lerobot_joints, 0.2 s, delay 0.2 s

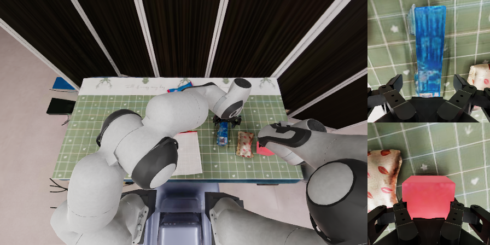R joints -14 6 -19 -154 5 159 -72, 340 -481 55, -1 0 -100, -18 -98 0, 56. L joints -29 43 -20 -90 6 124 -88, 453 -246 69, -19 -3 -98, -9 -100 4, 85. Camera 153 -18 855, 37 1 -93, 4 -100 0
{"right_j1.pos": -14.3, "right_j2.pos": 6.4, "right_j3.pos": -19.1, "right_j4.pos": -153.9, "right_j5.pos": 4.6, "right_j6.pos": 159.5, "right_j7.pos": -72.1, "right_grip.pos": 66, "left_j1.pos": -28.8, "left_j2.pos": 42.9, "left_j3.pos": -20.2, "left_j4.pos": -90.1, "left_j5.pos": 5.9, "left_j6.pos": 124.3, "left_j7.pos": -87.8, "left_grip.pos": 100}

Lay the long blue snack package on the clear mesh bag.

{"right_j1.pos": -15.4, "right_j2.pos": 9.5, "right_j3.pos": -17.5, "right_j4.pos": -151.1, "right_j5.pos": 7.9, "right_j6.pos": 160.0, "right_j7.pos": -76.0, "right_grip.pos": 19, "left_j1.pos": -31.3, "left_j2.pos": 45.6, "left_j3.pos": -18.3, "left_j4.pos": -87.4, "left_j5.pos": 8.6, "left_j6.pos": 124.1, "left_j7.pos": -89.6, "left_grip.pos": 100}
